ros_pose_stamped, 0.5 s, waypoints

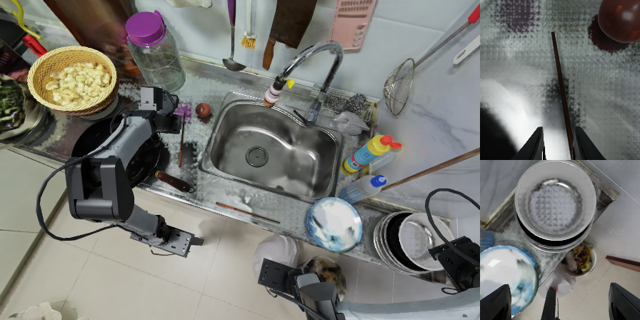R 146 -465 319, 29 -35 -89, -75 -67 2, 68. L 386 329 85, 47 6 -88, 17 -99 2, 22. Camera 48 -38 819, 35 11 -93, 30 -95 0
right_pose: {position: {x: 0.1457, y: -0.4652, z: 0.3192}, orientation: {x: 0.889, y: -0.396, z: 0.208, w: 0.102}}
right_gripper: {position: 0.0678}
left_pose: {position: {x: 0.3858, y: 0.3288, z: 0.0848}, orientation: {x: -0.966, y: -0.084, z: -0.246, w: 0.011}}
left_gripper: {position: 0.0218}

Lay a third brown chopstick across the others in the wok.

right_pose: {position: {x: 0.1457, y: -0.4653, z: 0.3193}, orientation: {x: 0.888, y: -0.396, z: 0.209, w: 0.102}}
right_gripper: {position: 0.0688}
left_pose: {position: {x: 0.3986, y: 0.3258, z: 0.0615}, orientation: {x: -0.957, y: -0.157, z: -0.242, w: 0.031}}
left_gripper: {position: 0.0216}
